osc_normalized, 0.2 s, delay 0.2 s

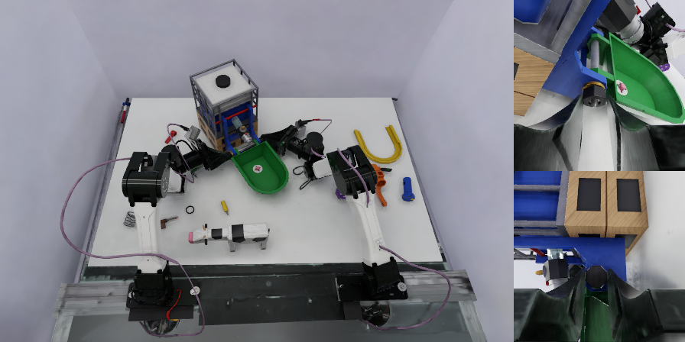R 530 -12 60, 59 81 1, 1 0 -100, 22. L 450 135 67, 50 -87 1, -70 -40 59, 25. Camera -169 60 981, 52 -3 -86, -3 -100 2

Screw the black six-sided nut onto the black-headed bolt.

[0.000, 0.000, 0.000, 0.000, 0.000, 0.000, 1.00, -0.004, -0.004, 0.004, 0.114, -0.193, -0.002, 1.00]
